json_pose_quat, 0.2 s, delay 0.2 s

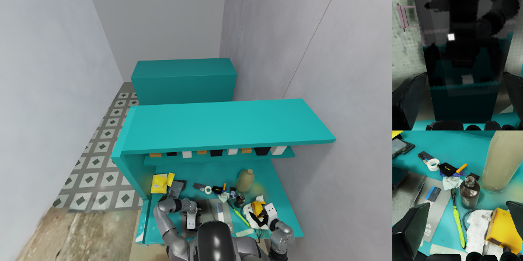R 170 -266 234, 74 34 -58, 39 -92 -5, 81. L 214 76 31, 0 1 -100, 13 99 1, 78. Camera -60 63 1131, 67 -4 -74, -6 -100 -1
{"right": {"position": [0.170, -0.266, 0.234], "rotation": [0.113, -0.874, -0.166, -0.443], "gripper": 0.081}, "left": {"position": [0.214, 0.076, 0.031], "rotation": [0.000, -0.063, -0.998, -0.005], "gripper": 0.078}}

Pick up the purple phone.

{"left": {"position": [0.238, 0.056, 0.081], "rotation": [0.002, -0.215, -0.977, -0.002], "gripper": 0.060}}
